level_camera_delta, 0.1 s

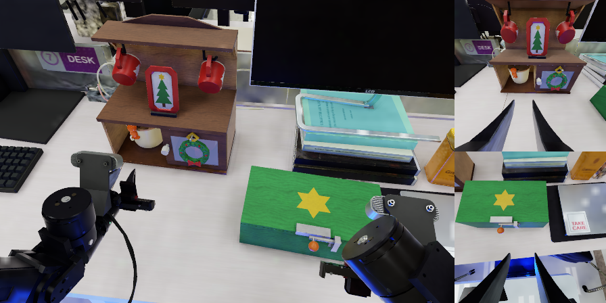R 208 437 191, 11 79 60, 98 1 -19, 35. L -203 480 395, 15 20 97, 99 0 -15, 31. Camera 607, 0 72 69, 100 0 0

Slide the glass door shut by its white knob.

R500500500500500500501 L497499493498501501501
